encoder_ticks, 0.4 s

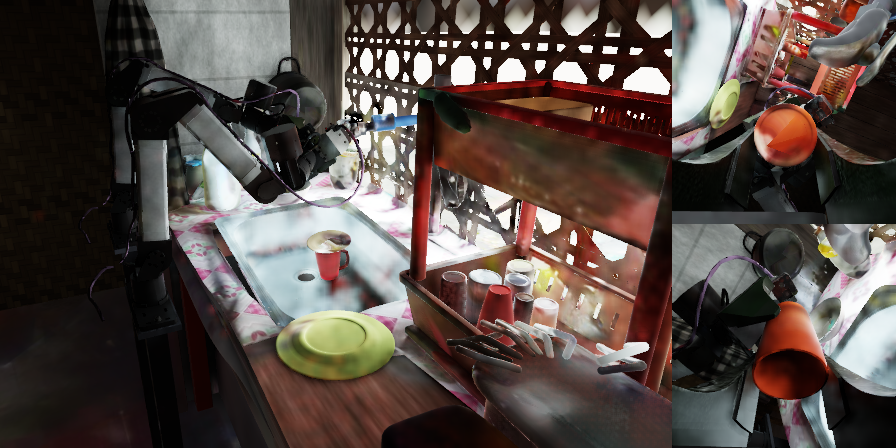R joints -5 95 44 66 -58 68, 391 -83 249, 59 80 13, 53 -25 -81, 54. L joints -18 95 69 5 35 -91, 411 -52 254, 56 -77 -31, 37 -10 93, 52. Camera -86 -1213 550, 42 83 -37, 89 -45 0
1991,3129,2547,2797,1389,2816,54,1845,3134,2836,2100,2441,1014,52

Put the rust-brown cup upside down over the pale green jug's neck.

1992,3129,2547,2797,1389,2816,87,1842,3134,2834,2099,2443,1015,11
